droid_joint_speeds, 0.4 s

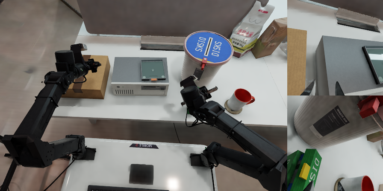R joints 41 55 42 -30 50 -13, 281 -245 210, 84 -29 -45, 10 -74 67, 21. L joints -1 64 59 -25 18 -13, 363 253 265, 81 -31 -50, -13 -92 36, 23. Camera -186 -9 864, 54 3 -84, 6 -100 1

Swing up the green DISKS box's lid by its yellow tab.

[0.03, 0.12, -0.50, 0.54, 0.02, -0.19, 0.75, 0.00, 0.00, 0.00, 0.00, 0.00, 0.00, 0.73]
